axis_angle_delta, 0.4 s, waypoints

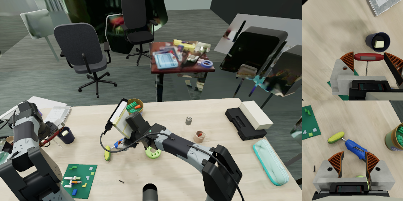R 337 109 165, 41 56 -72, 88 -44 16, 60. L 366 490 153, 28 21 -94, 76 -64 8, 84. Camera -69 -7 831, 70 -3 -71, -6 -100 -1

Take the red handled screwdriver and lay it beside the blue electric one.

right position: -0.1 2.3 1.2; rotation: 0.86 -0.51 -0.07 9.7; gripper: 6.0
left position: 1.6 -6.3 3.3; rotation: 0.42 -0.51 0.75 7.5; gripper: 4.3
